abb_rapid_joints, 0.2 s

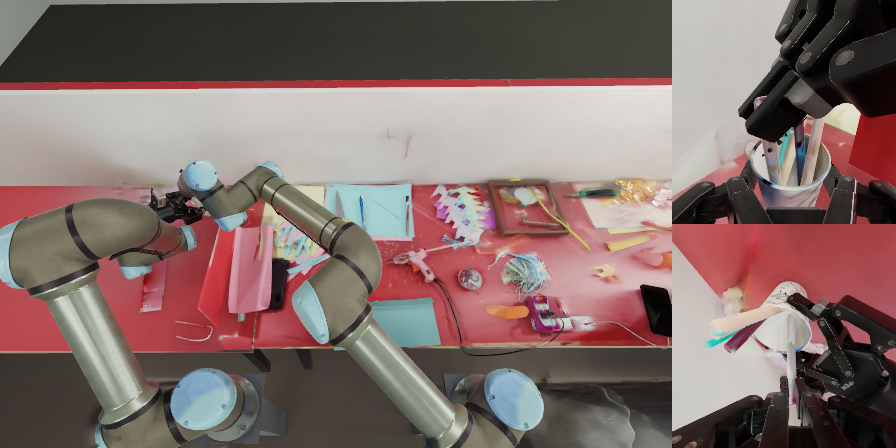R joints 136 -20 29 -141 -89 -18, 613 529 138, 43 51 -75, -87 46 -19, 9. L joints 115 -42 106 -191 -150 -129, 623 500 58, 62 -67 -40, -73 -68 0, 67. Camera -86 38 1041, 53 1 -85, 0 -100 -1
T_ROB_R: MoveAbsJ [136.4,-20.4,29.2,-141.0,-88.5,-18.0], vmax, fine, tool0;
T_ROB_R: g_MoveTo 8.9;
T_ROB_L: MoveAbsJ [114.6,-41.5,106.3,-191.2,-150.4,-129.0], vmax, fine, tool0;
T_ROB_L: g_MoveTo 66.9;

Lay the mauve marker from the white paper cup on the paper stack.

T_ROB_R: MoveAbsJ [137.0,-23.9,28.3,-136.8,-89.0,-17.5], vmax, fine, tool0;
T_ROB_R: g_MoveTo 0.0;
T_ROB_L: g_MoveTo 27.1;
